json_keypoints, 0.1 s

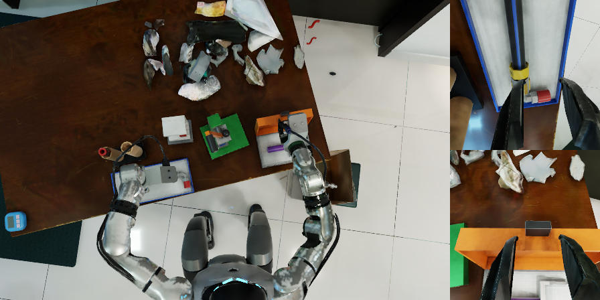R 451 -194 143, 84 11 -53, 13 -99 0, 38. L 277 253 87, -15 2 -99, -98 -14 15, 30. Camera 261 5 1189, 10 -1 -99, -5 -100 0
{"right": {"points": [349.8, -207.3, 206.8, 447.0, -165.3, 143.3, 454.4, -222.4, 143.0]}, "left": {"points": [294.4, 251.2, 205.8, 252.1, 249.6, 90.8, 301.0, 256.8, 83.6]}}

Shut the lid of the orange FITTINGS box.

{"right": {"points": [354.4, -207.4, 203.6, 451.8, -165.4, 140.4, 459.3, -222.5, 140.3]}, "left": {"points": [294.4, 251.3, 205.8, 251.8, 249.7, 90.8, 301.1, 257.0, 83.5]}}
